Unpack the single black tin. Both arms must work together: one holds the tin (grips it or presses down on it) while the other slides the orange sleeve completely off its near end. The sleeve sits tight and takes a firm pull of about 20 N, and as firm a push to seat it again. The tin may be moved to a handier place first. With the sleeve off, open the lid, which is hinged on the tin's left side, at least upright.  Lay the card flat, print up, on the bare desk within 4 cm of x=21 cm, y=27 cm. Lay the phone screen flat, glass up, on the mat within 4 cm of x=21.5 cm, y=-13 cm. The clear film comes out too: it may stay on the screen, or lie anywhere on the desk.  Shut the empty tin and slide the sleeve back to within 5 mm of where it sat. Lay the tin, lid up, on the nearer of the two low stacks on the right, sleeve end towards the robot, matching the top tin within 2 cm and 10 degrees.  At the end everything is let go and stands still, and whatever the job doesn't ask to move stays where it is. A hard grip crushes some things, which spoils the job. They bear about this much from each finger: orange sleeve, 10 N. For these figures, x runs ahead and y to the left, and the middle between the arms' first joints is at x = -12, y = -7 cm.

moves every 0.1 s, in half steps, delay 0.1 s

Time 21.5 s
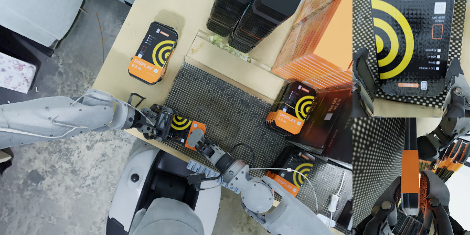C592 R510661235432546557454412515019e609602148 L495671238579558481475503403090e401570234

R500500500500500500493
R500500500500500500494
hold
hold
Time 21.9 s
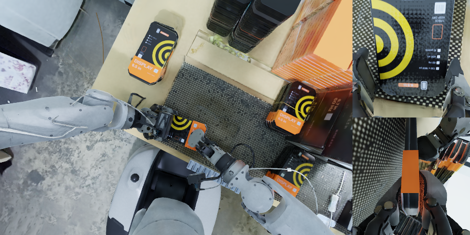C592 R510661235432546558454412515015e609602148 L495671238579558481475503403090e401570234

R501500502
R504500500500500500506
R507498501
R510498502
R511498504
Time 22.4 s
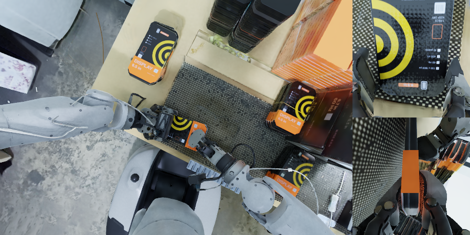C592 R510661235432545557454412515014e609601148 L495671237579558481475503403090e401570234

R511498504502502499500
R512500506 L496504502
R512500506e506490508 L496504502
R511500504e507490510 L496506500
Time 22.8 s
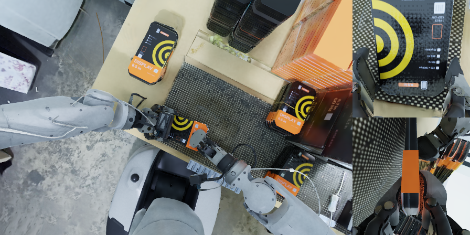C592 R511660235432545558455412515014e610601148 L496670237580557481474503403090e401570234

R511500504 L494506501
R509500505 L494506501
R509498505 L493508503
R509498505 L493508503
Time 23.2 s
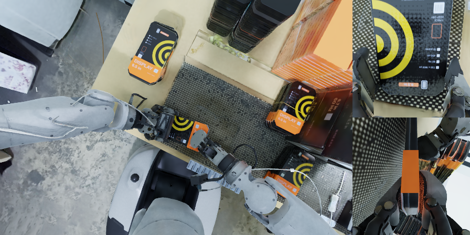C592 R512660235432545557454412515014e611600149 L496670237580557481474503403090e401570234

R510498506 L493508503
R510498506 L493508503
R509498505 L491508504
R509498505 L490508502
R509498505 L490508502
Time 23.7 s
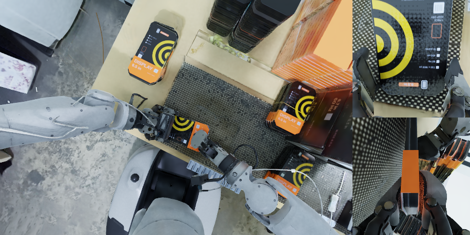C592 R512660235432545557454412515014e611599148 L496670237580557480474503403089e401570234

R510498506 L491510504
R510500506 L489510505
R510500506 L489510505
R510498506 L489510505
R510498506 L489510505
R510498506 L489510505
R508500507 L489510505
R508500507 L489510505
R508500507 L489510505
R510498506 L489510505
R510498506 L489510505
R510498506 L489510505
R510498506 L489510505
R508498507 L489510505
R508498507 L489510505
R508498507 L489510505
R510498506 L489510505
R510498506 L489510505
R510498506 L489510505
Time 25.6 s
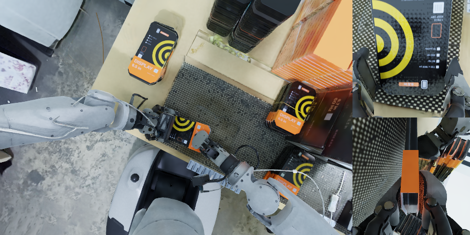C592 R513660234432545557454412515014e612599148 L497669237580557480474503403089e401570234

R510498506 L487510506
R508498507 L487512506
R508498507 L489512505
R506496504 L494506501
R505496502 L497502499
R506494499
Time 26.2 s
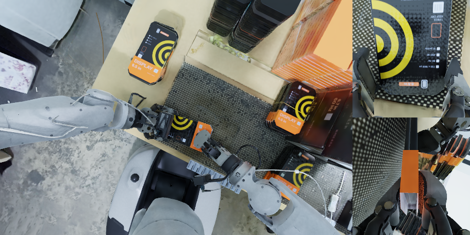C592 R515660235432546558454413515014e612598148 L495671238579558481475503403089e401570234

R504494500
R503496501
R503494501
R504494500
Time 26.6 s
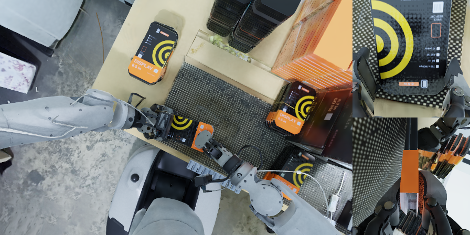C592 R515659235433546558454413515014e613597147 L495671238579558481475503403089e401570234

R506494499
R500500500
R500500500
hold
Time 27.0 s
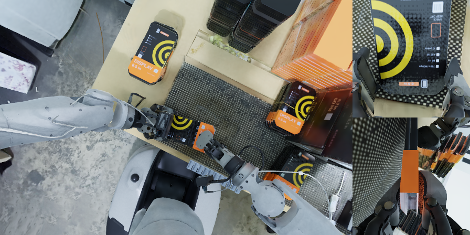C592 R516659234433545558454412515014e614597147 L495671238579558481475503403088e401570234

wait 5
R500498496500496500500
R502498490498492501500
R509496491
R514494493
R517492494
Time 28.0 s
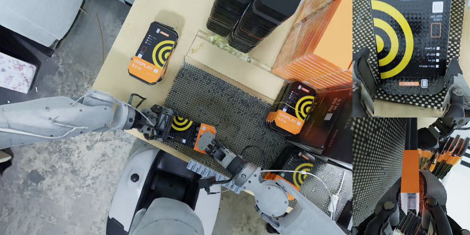C592 R518658233430545556454412514014e615595146 L495671237579558481474503403088e401570234

R517490494
R515490495
R515492495
R524488495
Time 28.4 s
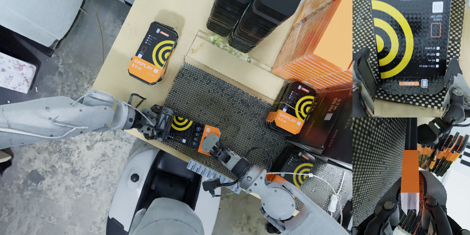C592 R520657232430545555454412514014e617592144 L495671237579558481474503403088e401570234

R531484494
R543478488 L498504501505502515490
R554474483 L499508498510504531490
R561476471 L502510495512504534490
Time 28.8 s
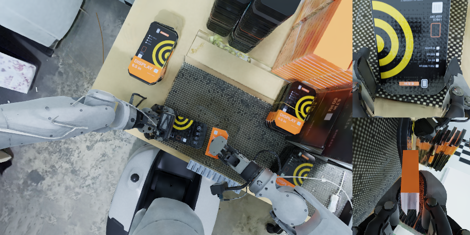C592 R528652229430545555455412514014e620586140 L494672238572568483474504404088e401569235

R562480464500502496500 L506508490508504531490
R544490470 L508504489505504520490
R542490467 L508504489504502518490
R549484459 L506510490508500525490
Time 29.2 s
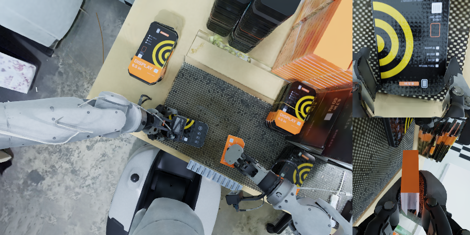C592 R537648224431545556454412513014e624576134 L494674239557581487473504404088e404567238

R547490464 L510504489505502520490
R547492464496502495500 L510502489502504514490
R551486458 L506504495504502514490
R545490463 L508500494504502509490e510508502
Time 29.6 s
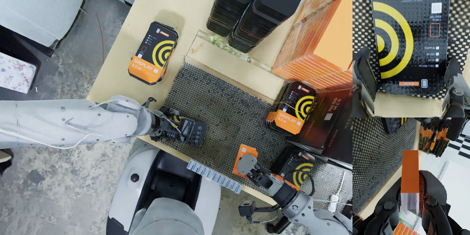C592 R546645217431546556453413514014e626566128 L495676238546588491472504404088e407567240

R546492462 L506496493509502500490e495506494
R550484456498502496500 L503494492514502496490
R546492462 L498496487509502496490
R546490462 L498494486515504495490
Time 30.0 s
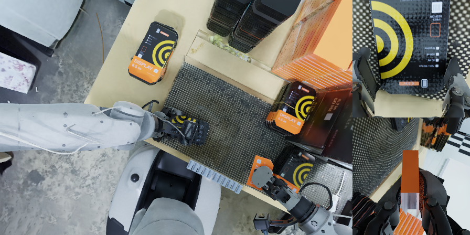C592 R556642210433548557451414515014e626555123 L496675239547588498472512405087e407567239

R551486458 L499490489527504492490
R545492465 L499492483519504493490
R547492464496502495500 L497492479519504493490
R548488462 L498490487524502491490
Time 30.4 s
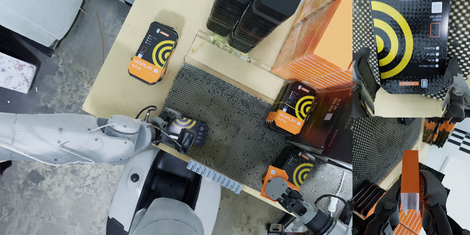C592 R564639203432548556451414514014e624546119 L496672240551585514472532409087e404567237

R545492465 L497494479519504493490
R526500481 L496494482523504491490
R509502491 L498488486531504490490
R501502497 L495492476532504489490
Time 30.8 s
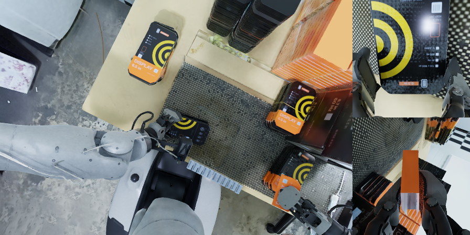C592 R569637199433549556450415515014e623541117 L496670239557576530474551418087e402570235

L496492473532504487490e491532480
L495494471532504489490e494536478
L494494474532502489490
L497494475532504487490
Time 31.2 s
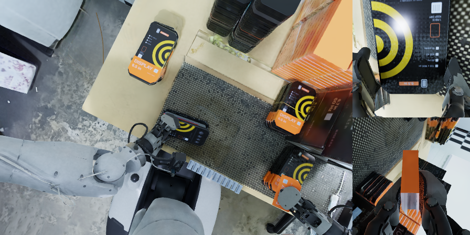C592 R569637199433549556450415515014e623541117 L495667237564560547479573436087e401575232

L495498476532504489490
L495498476534504488490
L496498473534504488490
L495502476531504490490
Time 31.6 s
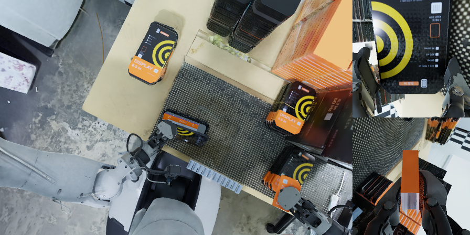C592 R569638199433549556450415516014e623541117 L494664235570539560485590458087e403583228

L496502478526504490490e496544460
L499502483520502491490e491534462
L493502486521500492490
L496500486526502490490
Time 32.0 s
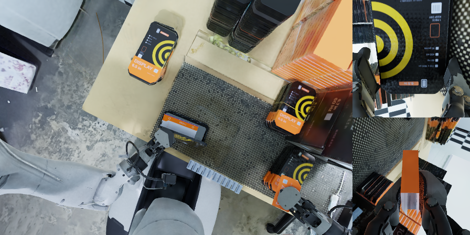C592 R569638199433549556450415516014e623541117 L493664232573523564491596475087e403591222

L499500485523502491490
L501504488509502496490e495518476
L504502494e493506486
hold
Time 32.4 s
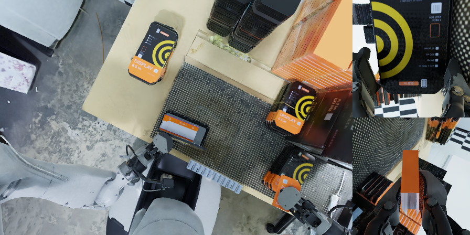C592 R569638199433549556450415516014e623541117 L493664231575514565495599484087e404595218

hold
hold
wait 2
L501496497500500500514
L499492498500500500514
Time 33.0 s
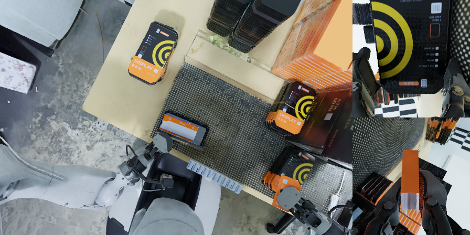C592 R569638199433549556450415516014e623541117 L493664231575514565495599484089e403595218

L504494498493496503511
L506502499484492508500
L508504498479492508500e488492499
L509504496478494506500e488492497
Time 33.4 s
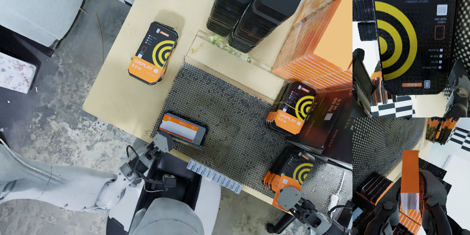C592 R569638199433549556450415516014e623541117 L494663231571522567493597475099e402593219

L502500495474492510500
L501496488467492515500
L501492488466492516500
L505488491466494516500
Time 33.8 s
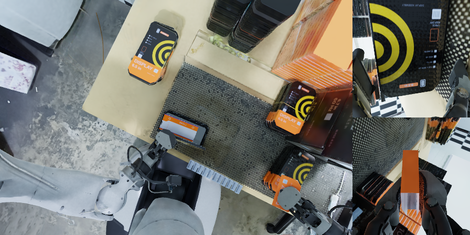C592 R569638199433549556450415516014e623541117 L494664229563544564485588454099e399589220

L504488494466494516500
L506484499467494515500
L507484497470494516500
L507484497470494516500
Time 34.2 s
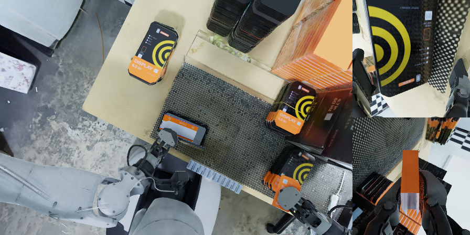C592 R569638199433549556450415516014e623541117 L494664227553567553477571433100e398584224

L506486495468496517500
L508484498468496517500
L508484498471496518500e510492515
L510486498471496518500e514496515
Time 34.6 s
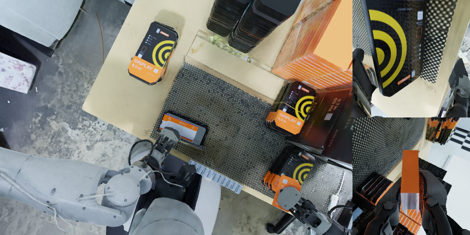C592 R569638199433549556450415516014e623541117 L493663225540585536471549417100e400581228

L509488496468496517500
L510486498470498516500
L507486501471498518500
L506486499470500521500
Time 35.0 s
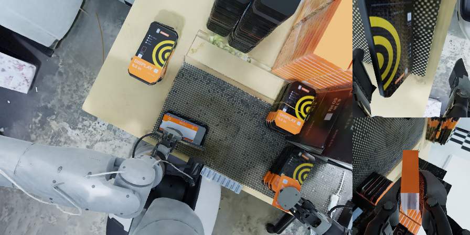C592 R569638199433549556450415516014e623541117 L493661223526596514468522408100e404580232

L506486499472500520500
L506484499472500520500
L500486487476500514500
L497484479483500506500
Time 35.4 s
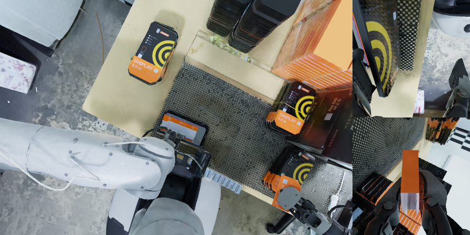C592 R569638199433549556450415516014e623541117 L494659221513599494468498405100e410579236

L491490471487502506500
L490492474491502504500e505484511
L493494477e503482512
L491498480
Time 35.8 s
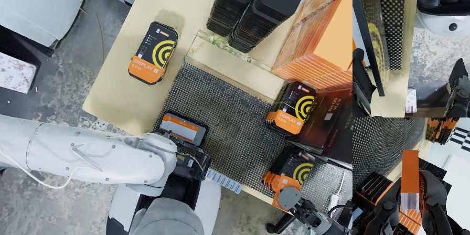C592 R569638199433549556450415516014e623541117 L492657215510599487468491406100e411578237

L497488493512502503500
L505476506526502503500
L520468528520504504500e539472530
L525470548508504507500e547458538
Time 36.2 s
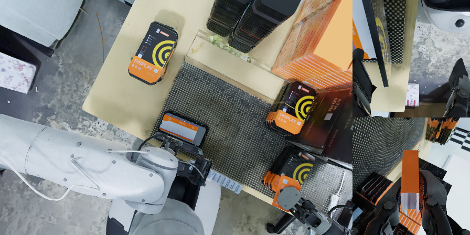C592 R569638199433549556450415516014e623541117 L492654216507600497467499406100e414575240

L525470572507502510500
L524482568506502508500
L526492559
L521498548e529462519
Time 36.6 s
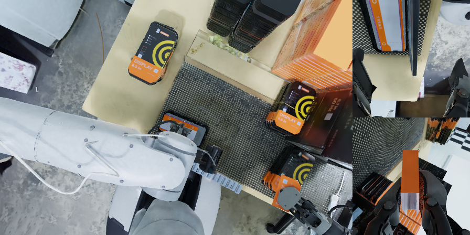C592 R569638199433549556450415516014e623541117 L497650229502600500467501406100e421569245

L516498539501500502500e527456520
L508498536
L506500526
L505500515
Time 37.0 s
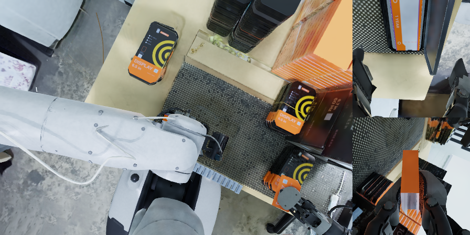C592 R569638199433549556450415516014e623541117 L499650235502600500467501406100e425564247

L504500514e519470511
L506500513501502502500e521466512
L502498519
L504500514
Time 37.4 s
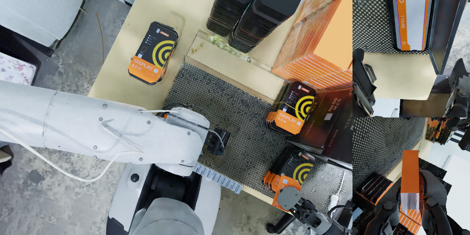C592 R569638199433549556450415516014e623541117 L501650238501600501467501406100e427560248

L503500512
L502500510e513480505
L503500505e512480506
L498500505
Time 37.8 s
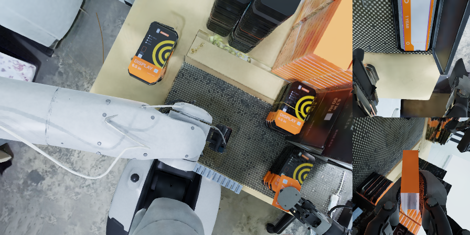C592 R569638199433549556450415516014e623541117 L501650239501600500467501406100e429559249

hold
hold
hold
L496518497501500502460
L492534493503500501460
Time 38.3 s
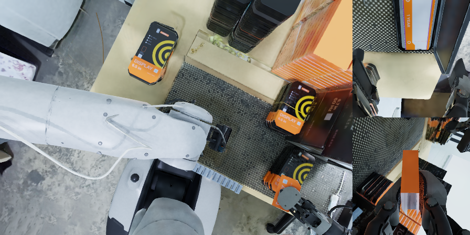C592 R569638199433549556450415516014e623541117 L501651240501600501467501406088e429559249

L490554489501500502469
L491558486498502501488
L492552488
L493540490
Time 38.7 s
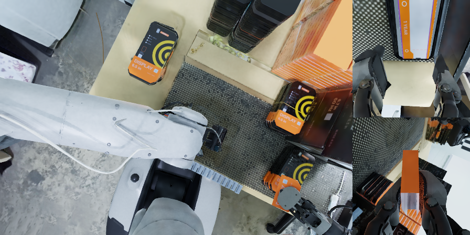C592 R569638199433549556450415516014e623541117 L500661238501600501466502406057e430563249

L497534493
L497528495
L497518495
L498514496
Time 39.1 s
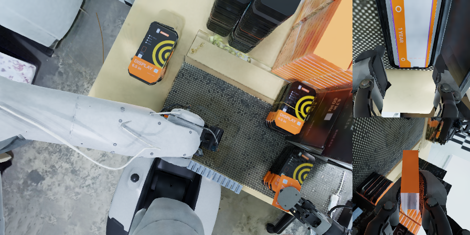C592 R569638199433549556450415516014e623541117 L499666237501600501467501406057e431566248

L498514496
L498514496
L498514496
L498514496
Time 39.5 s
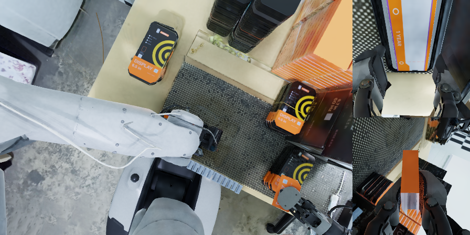C592 R569638199433549556450415516014e623541117 L500668237501600501466501406057e432567248

L498514496
L498510496
L499506498
L499504498
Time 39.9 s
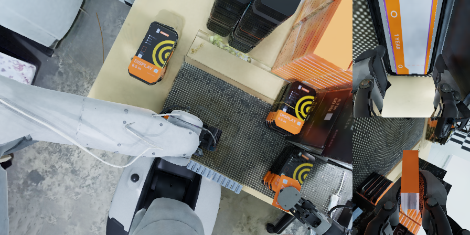C592 R569638199433549556450415516014e623541117 L499669236501600501467501406057e432568248

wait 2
L499512498
L499518498
L499518498
L499512498
